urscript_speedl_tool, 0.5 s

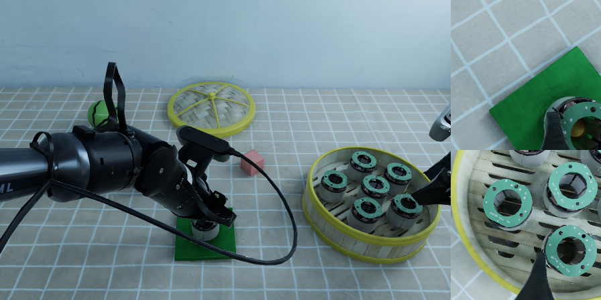R 312 391 362, -37 87 32, 67 2 74, 58. L -30 444 353, 27 88 39, 83 -1 -56, 40. Camera 514, 0 67 75, 100 -1 0

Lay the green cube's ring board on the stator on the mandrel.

speedl(in_tool([0.000, 0.000, 0.000, 0.00, 0.00, 0.00]), a=5) # right
rq_move(103) # right
speedl(in_tool([-0.001, 0.000, -0.002, 0.01, 0.01, 0.00]), a=5) # left
rq_move(89) # left
